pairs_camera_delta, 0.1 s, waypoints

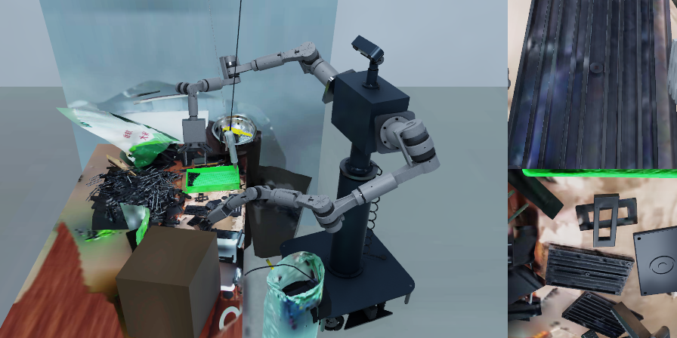R -251 -22 2036, 1 94 33, 100 -3 7, 78. L -214 217 1915, -63 39 67, 46 -50 73, 66. Camera 1274, 0 -83 -56

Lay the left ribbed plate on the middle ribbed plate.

R: position x=+2 y=+3 z=+4 rotation rx=+0.4 ry=+0.1 rz=-0.6 grip=+2 | L: position x=+0 y=+0 z=+0 rotation rx=-0.4 ry=+0.2 rz=-0.4 grip=-10
